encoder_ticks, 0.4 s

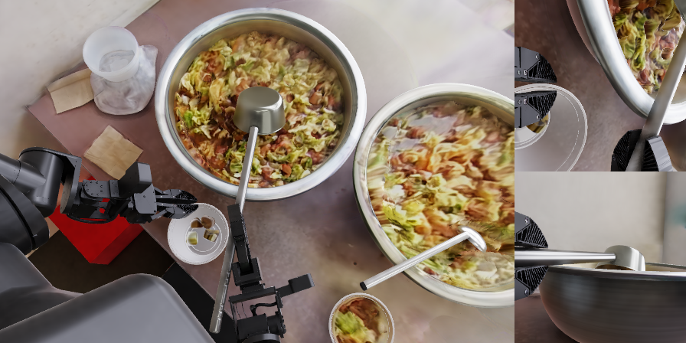R joints -17 -27 98 -91 -116 -35 30, 242 140 170, 57 82 -2, 4 -6 -100, 20. L joints 27 75 -50 -108 46 -22 10, 188 243 92, 56 -49 -67, -53 -83 17, 9. Camera 171 10 962, 21 19 -96, 67 -74 0
1851,1745,3162,1017,731,1653,2386,20,2355,2900,1482,822,2575,1803,2162,9

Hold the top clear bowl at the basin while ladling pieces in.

1852,1745,3162,1015,736,1657,2380,0,2354,2898,1481,823,2575,1807,2162,0
